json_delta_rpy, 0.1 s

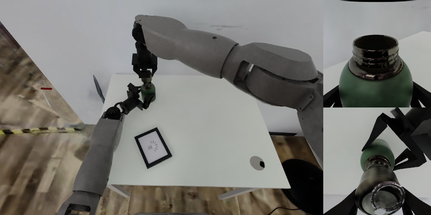R 697 130 171, 0 1 -100, -4 100 1, 53. L 693 131 58, 73 -68 -5, -68 -73 0, 75. Camera 162 62 681, 57 0 -82, 0 -100 0

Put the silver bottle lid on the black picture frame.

{"right": {"position": {"x": -0.6, "y": -0.9, "z": 0.2}, "grip": 0.13}, "left": {"grip": 0.44}}
